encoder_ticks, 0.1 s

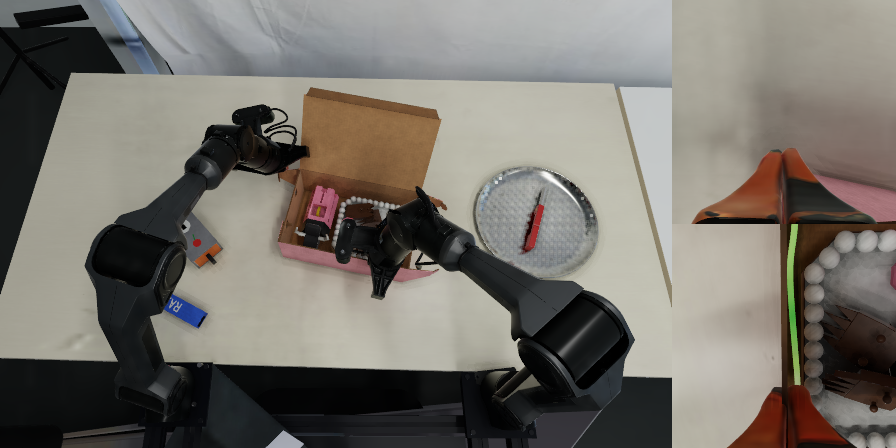R joints 32 100 -61 12 52 -47, 231 -71 86, 0 16 -99, 98 -20 -3, 3. L joints -20 117 -84 -15 40 -14, 449 123 81, 34 -25 -91, 5 -96 29, 0. Camera -5 -2 885, 37 1 -93, 2 -100 0
2407,3181,1356,2186,2640,1511,3,1817,3375,1092,1874,2507,1894,0

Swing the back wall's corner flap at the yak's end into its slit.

2407,3181,1356,2186,2640,1511,0,1806,3333,1159,1863,2475,1901,0
